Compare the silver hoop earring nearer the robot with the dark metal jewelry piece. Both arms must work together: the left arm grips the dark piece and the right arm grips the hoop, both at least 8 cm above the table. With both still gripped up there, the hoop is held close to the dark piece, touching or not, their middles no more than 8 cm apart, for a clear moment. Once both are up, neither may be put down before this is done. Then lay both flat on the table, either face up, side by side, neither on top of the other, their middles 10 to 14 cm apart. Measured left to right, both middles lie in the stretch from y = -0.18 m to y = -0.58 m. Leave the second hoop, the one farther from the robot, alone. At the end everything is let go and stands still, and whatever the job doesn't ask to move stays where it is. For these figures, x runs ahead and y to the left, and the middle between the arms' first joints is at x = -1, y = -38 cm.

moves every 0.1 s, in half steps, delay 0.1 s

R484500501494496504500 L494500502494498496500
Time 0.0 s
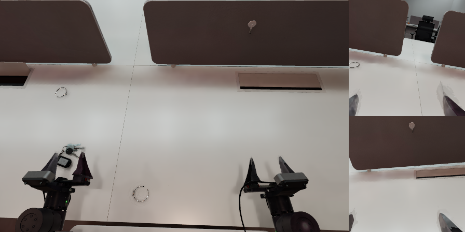C561 R565650296493503600599511506088 L417644299502498600598482498088

R466502500489492509500 L490502505486496495500
R436500500477486516489 L478502507471492488491
R414500500467484522489 L471506510461490483491
R392504497456482527483 L465518510450486477486
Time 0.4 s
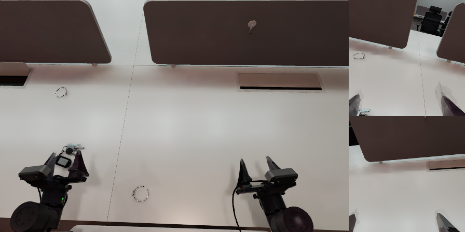C561 R554651296482514597597518515081 L414644300497511599597477505083

R379510496448482528488 L461528511444482474490
R371514493444484526483 L459534511442478470487
R369516491444486524488 L459538509444476470491
R369520487441488520483 L460542507446474470487
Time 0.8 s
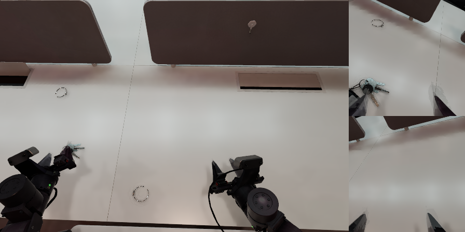C561 R529653294464542583591537521059 L405649303489546588590467528066

R369524485439488514488 L460542507446472470491
R366528479436488508482 L460544505446470470487
R368532475436488504487 L460546503446468472491
R370536471434490497485 L462546499446464474495
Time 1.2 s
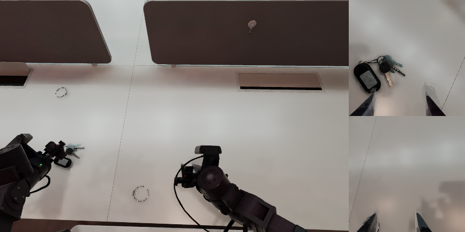C561 R503658292454568557586549512036 L398657305487576563576466556050

R374540469433490489491 L464546496446464474500
R377546464434492478495 L466548494446462474500
R383550458434494470500 L470546494446460474500
R405550458441496464500 L475540492452464477500
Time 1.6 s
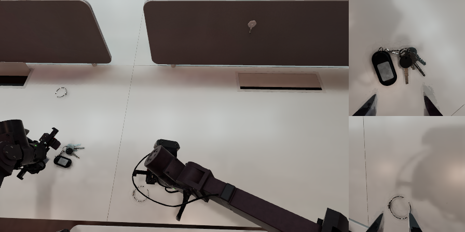C561 R476666287458588521590543499024 L390666307491595531555479581048

R425546459449498459500 L481534489457468481500
R454536467461498463500 L487524487465476486500
R474526470472498468500 L491516487473480490500
R493514480482500477500 L495508488481486493500
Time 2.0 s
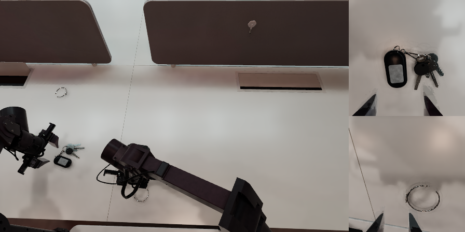C561 R459675282478597493597522492024 L386672307499600506538494592048

R501506486489502483500 L497504490486492497500
R507498491493502490500 L499502490492496499500
R510496493498502494500 L501500490
R508494495 L501498490
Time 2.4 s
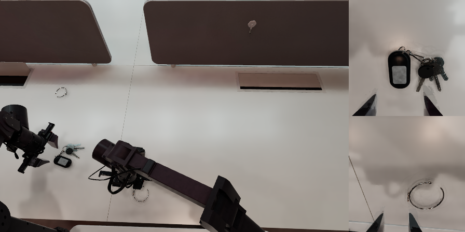C561 R457677280485598488599514491024 L386673307501600501533499594048

R506494496 L501498492
R508494497 L501498492
R508496497 L500498494
R506496500 L500498496
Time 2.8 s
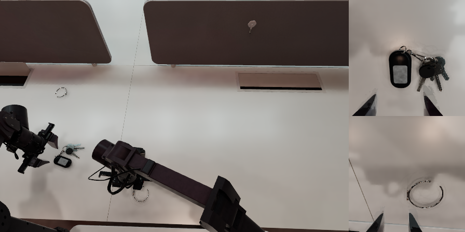C561 R458677280486598487599513491024 L386673307501600500533500594048

R504496500
R502496500
R500496500
hold
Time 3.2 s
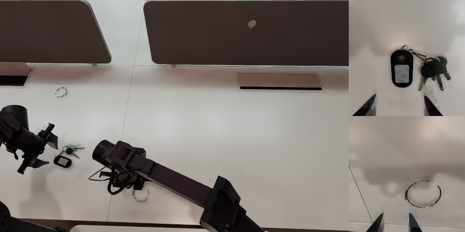C561 R458677280487598487599512490024 L386673306501600499533500595048

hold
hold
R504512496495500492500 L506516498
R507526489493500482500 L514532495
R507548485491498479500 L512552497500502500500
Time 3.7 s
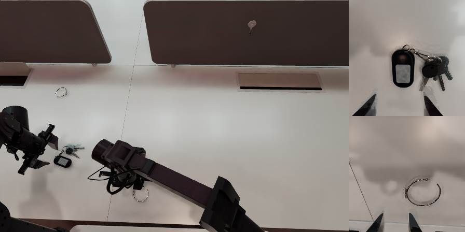C561 R458677280488598487599511490024 L386675305501600498532501595048

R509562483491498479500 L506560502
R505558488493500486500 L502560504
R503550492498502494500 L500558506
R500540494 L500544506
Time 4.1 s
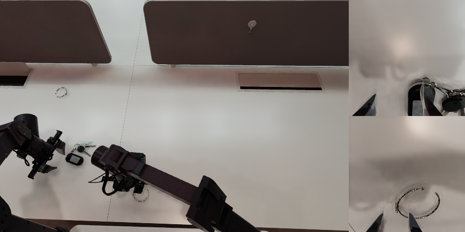C561 R460686277499598482600499490024 L388685304502600498533501594048

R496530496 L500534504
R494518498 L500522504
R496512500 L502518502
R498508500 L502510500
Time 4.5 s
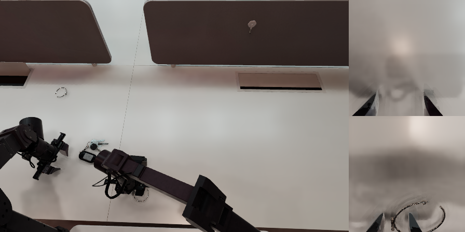C561 R460691276499598482599499490024 L387690305501600499533500594048

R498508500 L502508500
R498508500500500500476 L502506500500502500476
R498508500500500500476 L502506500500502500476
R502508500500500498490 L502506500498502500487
